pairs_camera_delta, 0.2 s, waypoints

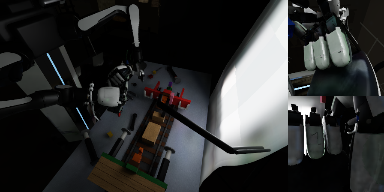R -124 42 661, 23 -4 97, -97 8 23, 20, tips 40 91 66, 40 46 71, 23 74 8, 39 72 -5, 53 72 -17. L -124 -7 674, -28 96 5, -62 -14 -77, 22, tips 31 -97 71, 31 -48 73, 20 -74 9, 32 -73 -5, 47 -73 -20. Camera 679, 0 -68 -73

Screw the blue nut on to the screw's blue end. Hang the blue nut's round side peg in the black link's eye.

R: position x=+4 y=-5 z=-5 rotation rx=+0.3 ry=-6.6 rz=+0.8 grip=-20 thumb thumb_x=+0 thumb_y=+0 thumb_z=+0 middle middle_x=+0 middle_y=+0 middle_z=+0 ring ring_x=+0 ring_y=+0 ring_z=+0 little little_x=+0 little_y=+0 little_z=+0 | L: position x=+4 y=-1 z=-5 rotation rx=-0.5 ry=+8.4 rz=-2.0 grip=-22 little little_x=+0 little_y=+0 little_z=+0
